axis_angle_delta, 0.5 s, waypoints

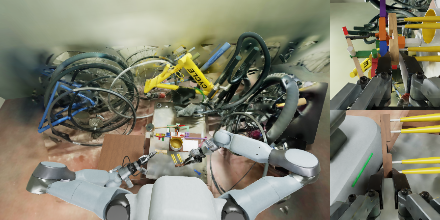R 222 -73 157, -43 70 -57, 89 42 -16, 12. L 280 117 195, 61 -79 0, -1 0 -100, 12. Camera 79 34 1187, 46 3 -89, 5 -100 -1

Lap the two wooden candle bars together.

right position: 0.2 1.0 1.0; rotation: 0.07 0.64 -0.77 22.2; gripper: 0.0
left position: 0.0 -0.1 0.2; rotation: -0.17 -0.86 -0.48 0.5; gripper: 0.0
